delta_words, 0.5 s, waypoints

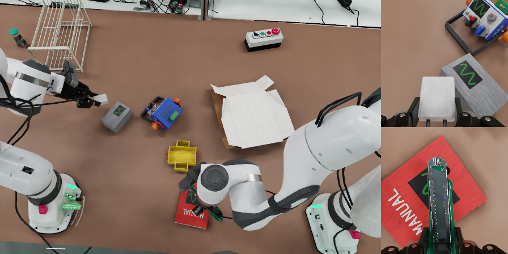R 71 1036 183, 1 100 0, 73 -1 69, 35. L -389 1011 606, 65 75 11, 35 -17 -92, 45. Camera 1110, 1 90 43, 100 -1 0

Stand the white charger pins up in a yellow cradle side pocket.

R right 69 down 12 near 8 cw 30 close 35 L right 107 up 68 near 76 tipnear 25 ccw 10 tipleft 12 close 40
